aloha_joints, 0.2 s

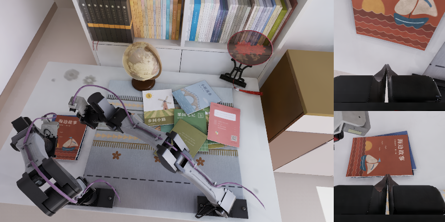R joints 60 150 139 -14 -25 -11, 290 354 141, 5 92 -39, 100 -5 -1, 0. L joints 48 73 48 -51 0 41, 133 462 88, 16 17 -97, 13 -98 -15, 0. Camera -100 -35 966, 50 2 -87, 7 -100 2
[0.838, 1.281, 0.842, -0.891, 0.002, 0.720, 0.00, 1.045, 2.626, 2.425, -0.252, -0.432, -0.188, 0.00]

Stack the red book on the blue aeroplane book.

[0.854, 1.250, 0.710, -0.758, -0.014, 0.750, 0.00, 1.045, 2.626, 2.425, -0.252, -0.432, -0.188, 0.00]
